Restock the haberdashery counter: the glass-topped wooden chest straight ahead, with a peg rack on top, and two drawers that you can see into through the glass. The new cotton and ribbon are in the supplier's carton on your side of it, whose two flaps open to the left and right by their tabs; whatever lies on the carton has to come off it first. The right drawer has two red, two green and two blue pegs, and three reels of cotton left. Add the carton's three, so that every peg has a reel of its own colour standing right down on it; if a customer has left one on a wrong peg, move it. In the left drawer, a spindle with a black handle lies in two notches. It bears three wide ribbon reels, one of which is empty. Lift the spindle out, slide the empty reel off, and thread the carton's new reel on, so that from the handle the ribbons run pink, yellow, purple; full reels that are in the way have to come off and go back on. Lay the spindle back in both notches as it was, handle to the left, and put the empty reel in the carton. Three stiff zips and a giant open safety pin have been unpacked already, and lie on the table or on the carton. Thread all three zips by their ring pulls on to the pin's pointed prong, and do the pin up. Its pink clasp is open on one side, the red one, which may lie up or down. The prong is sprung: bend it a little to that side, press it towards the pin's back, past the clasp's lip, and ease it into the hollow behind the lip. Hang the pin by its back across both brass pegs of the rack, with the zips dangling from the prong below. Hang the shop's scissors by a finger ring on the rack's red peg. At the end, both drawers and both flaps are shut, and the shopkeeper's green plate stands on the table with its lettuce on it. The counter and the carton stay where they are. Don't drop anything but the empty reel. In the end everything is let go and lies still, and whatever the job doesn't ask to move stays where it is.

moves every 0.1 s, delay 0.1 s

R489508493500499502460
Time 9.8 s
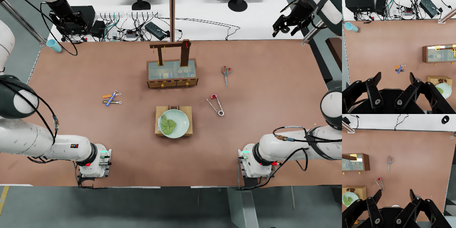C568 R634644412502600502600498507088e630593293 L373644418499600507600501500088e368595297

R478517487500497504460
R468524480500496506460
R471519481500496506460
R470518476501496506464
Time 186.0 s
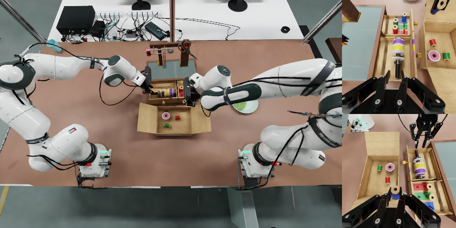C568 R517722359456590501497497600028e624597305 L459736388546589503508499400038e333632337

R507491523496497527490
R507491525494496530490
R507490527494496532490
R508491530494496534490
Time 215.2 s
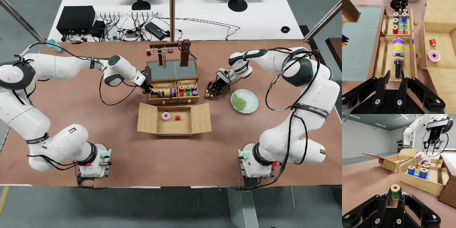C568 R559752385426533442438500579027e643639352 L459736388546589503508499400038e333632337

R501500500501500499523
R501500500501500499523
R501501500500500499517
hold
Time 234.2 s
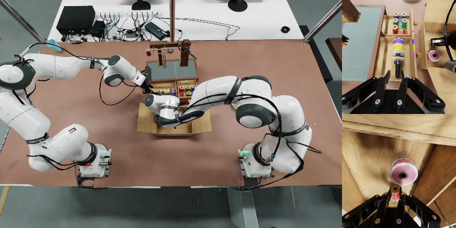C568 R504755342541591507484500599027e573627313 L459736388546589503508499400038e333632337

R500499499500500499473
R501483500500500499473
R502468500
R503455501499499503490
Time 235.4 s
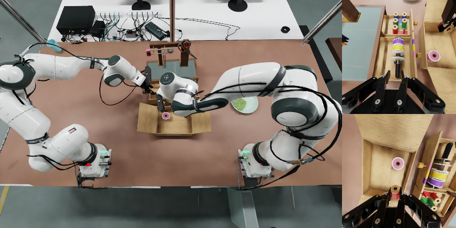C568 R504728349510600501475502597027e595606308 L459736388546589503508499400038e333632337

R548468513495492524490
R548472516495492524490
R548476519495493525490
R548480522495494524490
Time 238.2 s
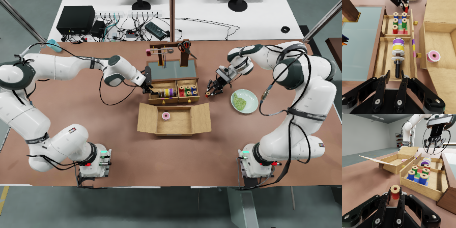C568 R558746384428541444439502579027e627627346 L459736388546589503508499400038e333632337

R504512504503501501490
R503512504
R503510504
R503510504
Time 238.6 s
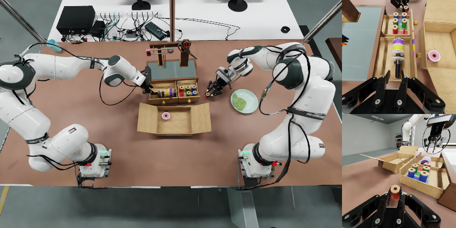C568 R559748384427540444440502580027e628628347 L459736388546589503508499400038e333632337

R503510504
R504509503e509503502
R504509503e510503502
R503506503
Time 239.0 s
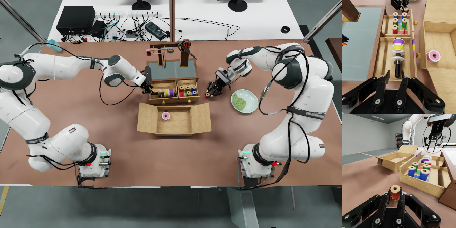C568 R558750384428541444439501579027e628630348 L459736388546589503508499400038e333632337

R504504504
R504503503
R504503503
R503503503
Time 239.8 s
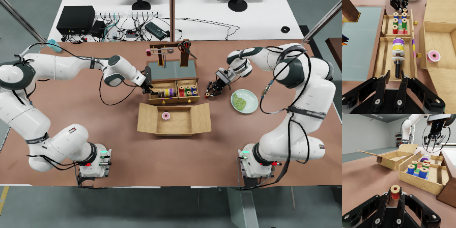C568 R559752386427542446440500580027e630630349 L459736388546589503508499400038e333632337

R501500498
R501500498
R501500498
R501500498
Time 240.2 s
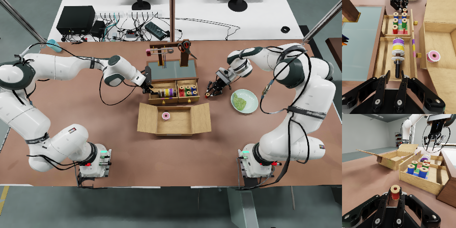C568 R559752386427542446440499580027e630630349 L459736388546589503508499400038e333632337

R501500498
R501500498
hold
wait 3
R500499500500500499523
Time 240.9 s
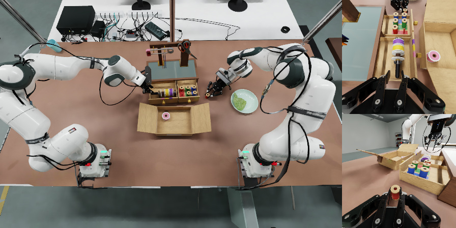C568 R559752385427542446440499580027e630630349 L459736388546589503508499400038e333632337

R500499500500500499523
R500499500500500499523
R500499500500500499517
hold
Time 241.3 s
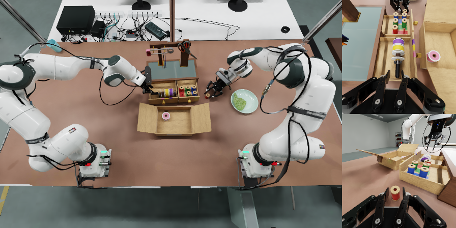C568 R559752385427542446440499580050e630630348 L459736388546589503508499400038e333632337

Re504500500
R500486499e505491494
R499473499
R499472500501507496500
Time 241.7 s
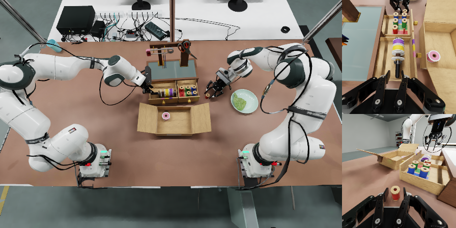C568 R559751385427542446440499580050e631629348 L459736388546589503508499400038e333632337

R500475500503512492500
R500483498505517489500
R498488497506520488500
R497492495506522487500
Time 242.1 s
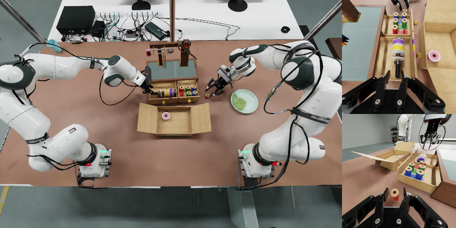C568 R560746387426551455447499585050e630620341 L459736388546589503508499400038e333632337

R497494495505522486500
R497495496504522485500
R496495497504522485500
R495494499503522485500
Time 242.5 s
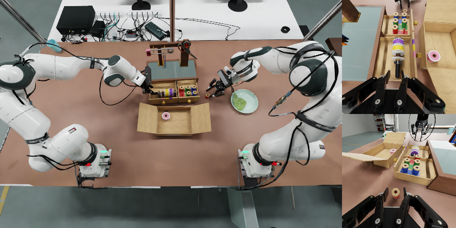C568 R561746386428564474466499594050e628610330 L459736388546589503508499400038e333632337

R495493499502522485500
R495493499501522485500
R495493500501523486500
R494493500500523486500
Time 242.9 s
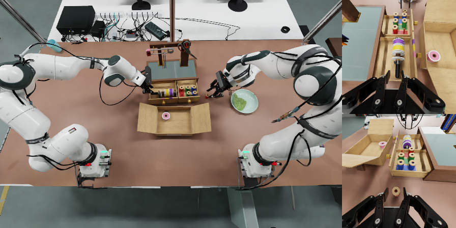C568 R561746386437577491486500599050e623604320 L459736388546589503508499400038e333632337

R494494499499522486500
R494494499498522487500
R493494500498522487500
R494495499497521487500
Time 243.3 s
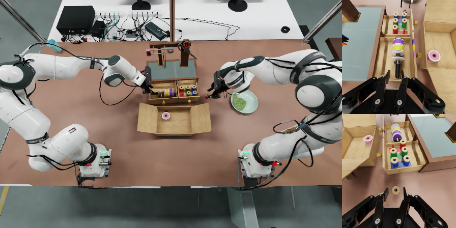C568 R562745387450586505508499600050e619601313 L459736388546589503508499400038e333632337

R494495499496520487500
R495496499496519488500
R496497499495519489500
R498497500495519489500
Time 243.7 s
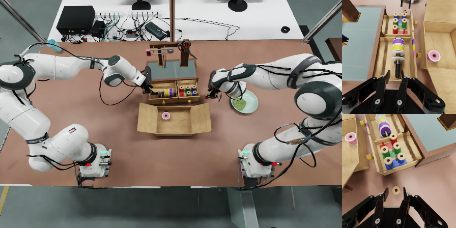C568 R561745386465593511527499596050e616600310 L459736388546589503508499400038e333632337

R499498500494519489500
R499497500493520488500
R499498499492520488500
R498497499491521488500
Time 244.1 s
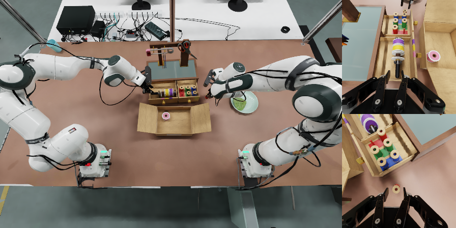C568 R562745386480597512544499590050e613599308 L459736388546589503508499400038e333632337

R497496501490522488500
R497496504490520489500
R497497506491518489500
R498500507493513492500
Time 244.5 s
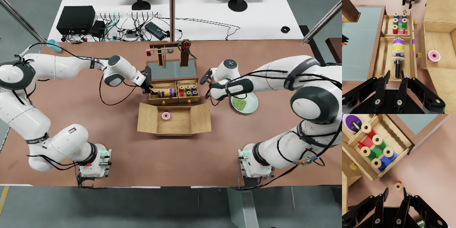C568 R562743384493600506561500579050e612599307 L459736388546589503508499400038e333632337

R497503508494510493500
R497506508496506495500
R497507508497504496500
R497508508498502497500
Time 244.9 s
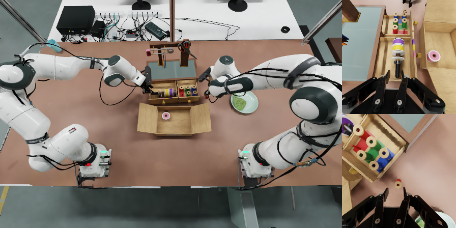C568 R562742384498600502568500573050e611599307 L459736388546589503508499400038e333632337

R497508507498502498500
R497507507498502498500
R497506507
R497504506
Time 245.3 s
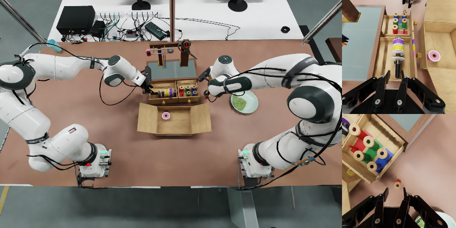C568 R562743384499600501569500572050e610600308 L459736388546589503508499400038e333632337

R498502503
hold
hold
R501497498
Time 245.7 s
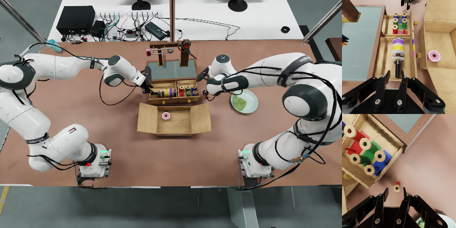C568 R561744386500600500570500572050e609602310 L459736388546589503508499400038e333632337

R501497498
R501497498
R501497498
R501497498
R501497498
R501497498
R501498498
R502498498
R502499498
R502500498
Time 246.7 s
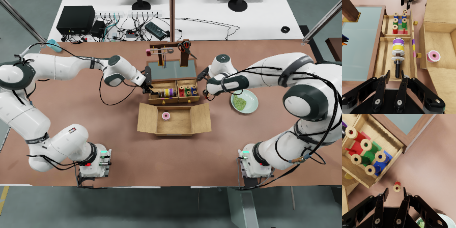C568 R561743386500600500570500572050e609601310 L459736388546589503508499400038e333632337

R501501498
hold
hold
hold
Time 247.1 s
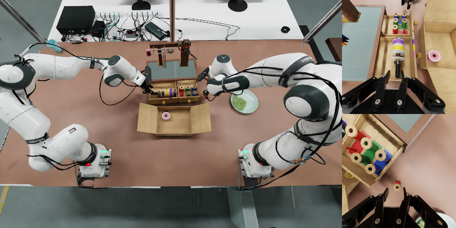C568 R561743385500600500570500572050e609601310 L459736388546589503508499400038e333632337

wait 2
R500501501
R500502501
R502512502
R503522502
R503525503
R502528504
R500524505
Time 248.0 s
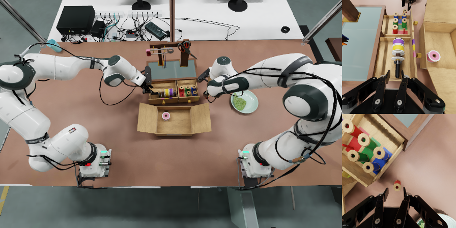C568 R562746384500600500570500572050e608602310 L459736388546589503508499400038e333632337

R499520506
R499515506
R498512506
R498510507
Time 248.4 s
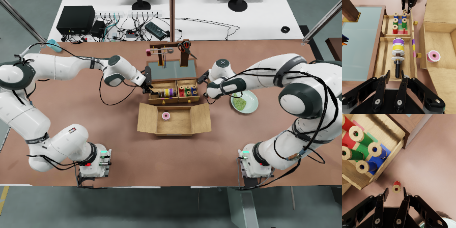C568 R563750384501600500570499572050e607603312 L459736388546589503508499400038e333632337

R498509507
R498509506
R498509506
R498509506
R498509506
R498507506500499500460
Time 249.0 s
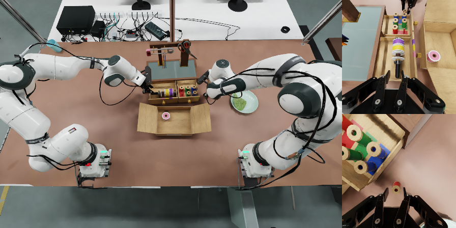C568 R563751385500600501570499572050e607603313 L459736388546589503508499400038e333632337

R497504505500499500460
R497501503500499500460
R498498501500500500465
R499499499500500500471
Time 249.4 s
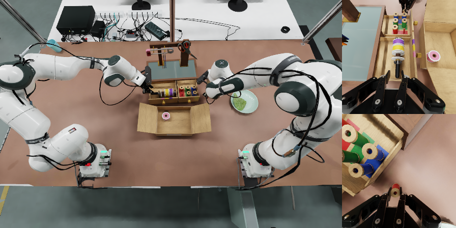C568 R562753386501600501570499572029e605605315 L459736388546589503508499400038e333632337

R500499498499500500471
R500484498499500500471
R500468497
R498451497
R496436496
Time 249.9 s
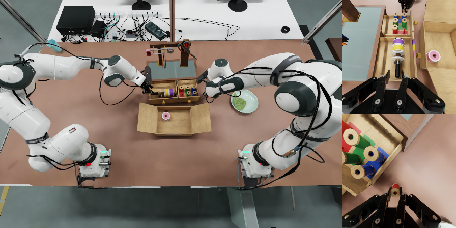C568 R562751387501600500569499572029e606604314 L459736388546589503508499400038e333632337

R486428494
R476425492
R460434490
R448445490
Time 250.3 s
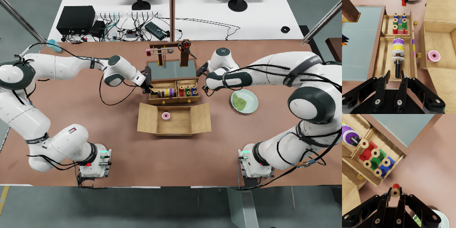C568 R556732388499600500569501573029e611600307 L459736388546589503508499400038e333632337

R445463491
R448477494
R453487497501502497490
R469496501501502497490
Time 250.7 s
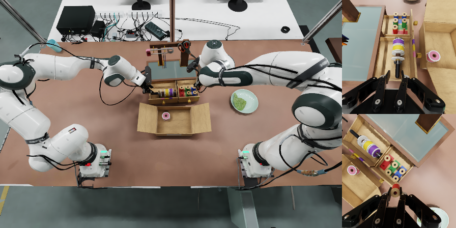C568 R540719384498600500568502573029e610599303 L459736388546589503508499400038e333632337

R468502503501502497490
R465504503500502497490
R458504502500502497490
R467503501501502497490
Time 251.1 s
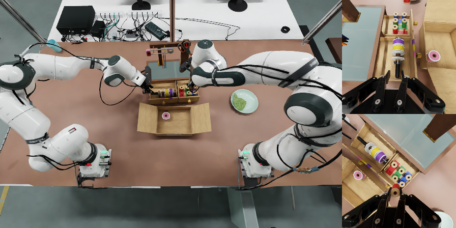C568 R529719384497600500568502573029e605601306 L459736388546589503508499400038e333632337

R467510501501502497490
R468516501501502497490
R469519501501502497490
R476524502501502497490
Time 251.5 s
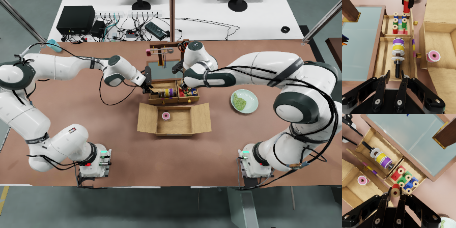C568 R519722384498600499568502573029e599605310 L459736388546589503508499400038e333632337

R485525503502502497490
R493520504502502497490
R497516504502502498490
R498512503503502498490
